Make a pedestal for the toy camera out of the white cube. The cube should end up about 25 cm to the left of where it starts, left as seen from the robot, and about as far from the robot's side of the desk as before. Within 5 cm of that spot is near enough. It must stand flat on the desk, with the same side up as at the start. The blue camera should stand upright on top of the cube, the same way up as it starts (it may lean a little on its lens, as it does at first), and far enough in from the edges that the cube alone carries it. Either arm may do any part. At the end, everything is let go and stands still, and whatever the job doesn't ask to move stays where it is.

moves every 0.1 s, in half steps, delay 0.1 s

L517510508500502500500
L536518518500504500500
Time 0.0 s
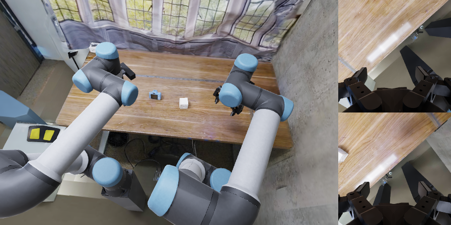C558 R572694374500600499567499426085 L447695387497600499567501426085

L579540538500512500500
L615560556500518500500
L649580572500526500500
L672594584500534498500
L687602588498540498500
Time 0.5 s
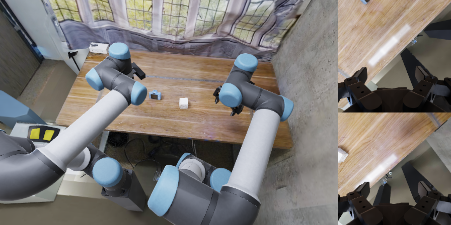C558 R572694374500600499567499426085 L459700394497600500561501421085

L695606591498544498500
L699610593500548498500
L701612595500550498500
L701618595500552498500
L699622593500552498500
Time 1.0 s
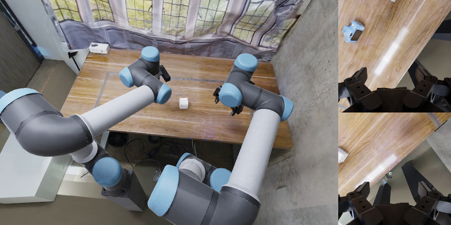C558 R572694374500600499567499426085 L491717410498600500539501408085

L695630591500550498500
L691636590500548498500
L678640583500542498500
L665644579500538498500
L633626562500530498500
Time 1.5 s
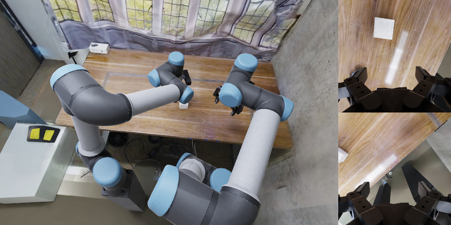C558 R572694374500600499567499426085 L519737424500600500516500401085

L604608547500522500500
L568576529498514500500
L540548516498508500500
L523528508
L512516503
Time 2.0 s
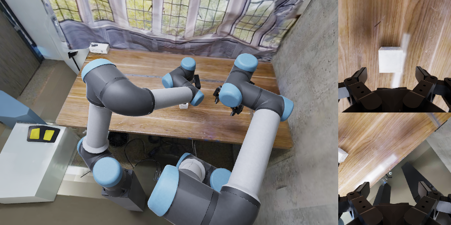C558 R572694374500600499567499426085 L532749430500600500507500400085

L506510499
L504506498
L502506498
L502504498
L502504498
L502504498
L502504498
L502504498
L500504498
L500504498
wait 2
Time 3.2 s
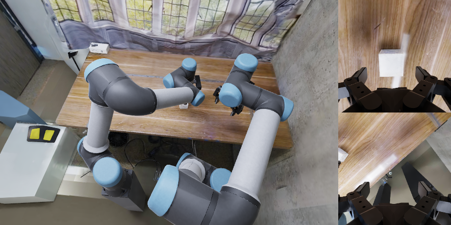C558 R572694374500600499567499426085 L533750430500600500506500400085

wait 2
L500520500
L502538500
L502560500
L502578498
L500582498
L500582498
L498562498500502500460
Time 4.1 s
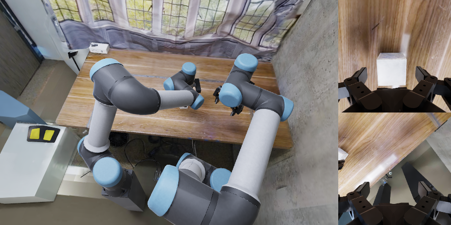C558 R572694374500600499567499426085 L533760430500600500506500400085

L498542498500502500460
L498524498500502500460
L498512498
L498508498500500500460
L498504498500500502460
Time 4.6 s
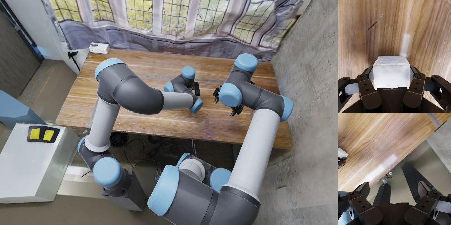C558 R572694374500600499567499426085 L533765430500600500505500400049

L498502498500500502460
L496502498500498502460
L496502496500498502460
L496502496
L496502496
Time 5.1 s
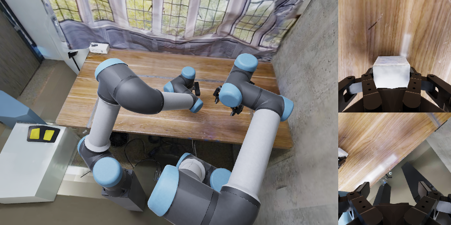C558 R572694374500600499567499426085 L533765430500600501506501400049

L492482497
L487462495
L448446488
L414434483
L365442476
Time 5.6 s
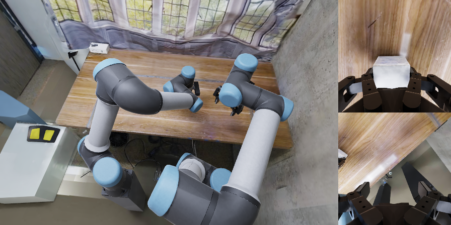C558 R572694374500600499567499426085 L530761429500600500506500400049

L326454471
L298470478
L281480484
L275486502
L270490517
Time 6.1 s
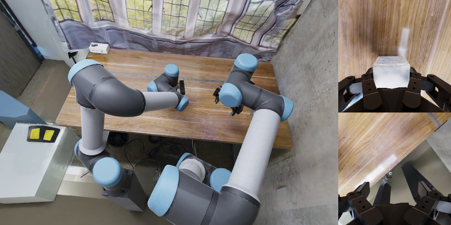C558 R572694374500600499567499426085 L506757426499600500506500400049

L278502530
L285512539
L327530535
L366544529
L414548519
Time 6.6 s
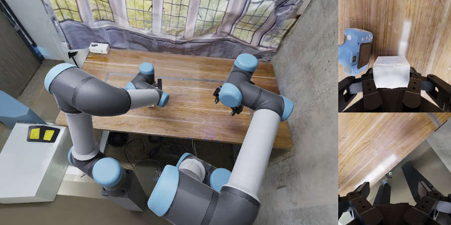C558 R572694374500600499567499426085 L473759430500600500506500400049

L449548512
L471534507
L484522504
L490510501
L492504501
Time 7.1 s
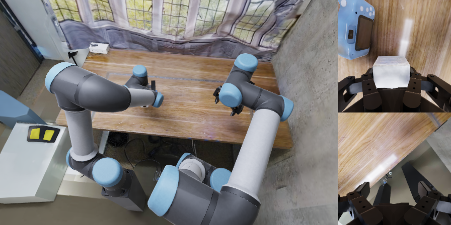C558 R572694374500600499567499426085 L468765432500600501506501400049

L492504499
L492504499
L492504497
L492504497
L492504497498500500523
L492504497498500500523
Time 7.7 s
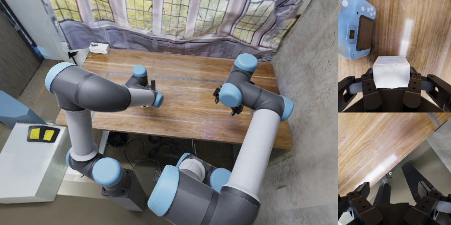C558 R572694374500600499567499426085 L468765432500600501505501400049

L492482497498500500523
L492462497498498500523
L496434502496500500523
L503408510496500500508
L528402539486510502500
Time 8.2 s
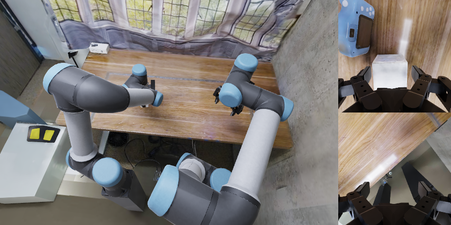C558 R572694374500600499567499426085 L467762432500600499505499400072

L554404569474520501500
L581424598464528502500
L601444618454536501500
L594466608460532502500
L583480594468526501500
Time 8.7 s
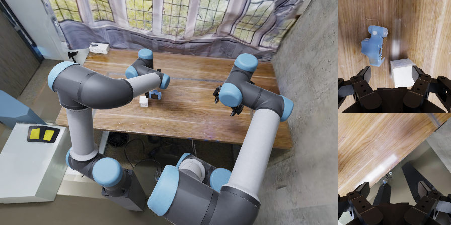C558 R572694374500600499567499426085 L476750442498599485494485401072

L555488564478516500500
L534492539488510499500
L519494522494504501500
L509494511
L505494506
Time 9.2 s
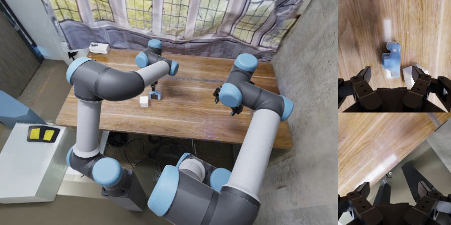C558 R572694374500600499567499426085 L484749451496597474485474405072

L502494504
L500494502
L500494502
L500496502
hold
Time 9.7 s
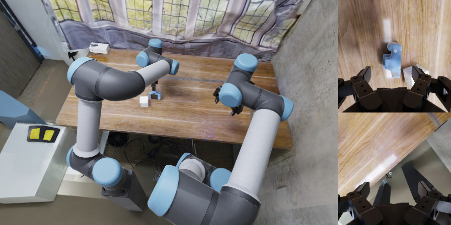C558 R572694374500600499567499426085 L485749452496597474485474405072

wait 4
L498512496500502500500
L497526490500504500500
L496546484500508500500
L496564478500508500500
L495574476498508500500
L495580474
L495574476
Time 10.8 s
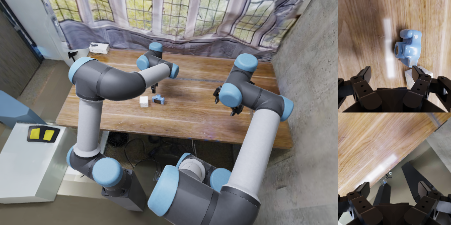C558 R572694374500600499567499426085 L484755450495597475482474405072

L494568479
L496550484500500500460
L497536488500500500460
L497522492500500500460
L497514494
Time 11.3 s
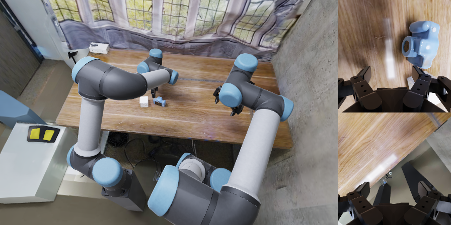C558 R572694374500600499567499426085 L484763448495597475482474405061

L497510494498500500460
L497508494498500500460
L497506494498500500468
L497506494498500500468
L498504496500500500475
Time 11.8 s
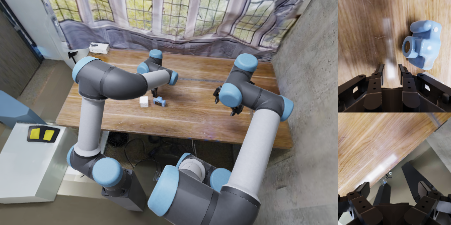C558 R572694374500600499567499426085 L484764448495597475482474405012

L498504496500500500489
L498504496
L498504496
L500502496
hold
